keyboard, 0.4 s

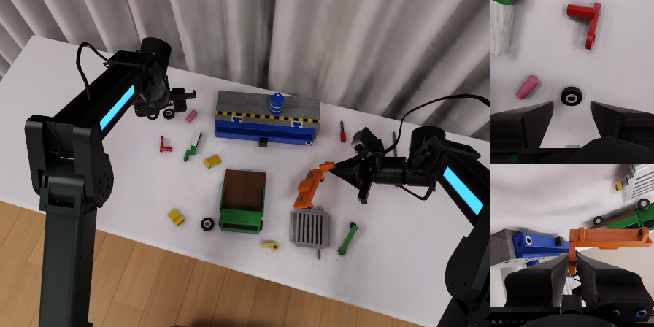R 205 676 272, -81 53 25, -43 -26 -86, 8. L -204 725 456, -3 97 25, -99 0 -14, 45. Camera 763, 0 92 39, 100 0 0

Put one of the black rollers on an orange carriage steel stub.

R> x8 L> f3 w2
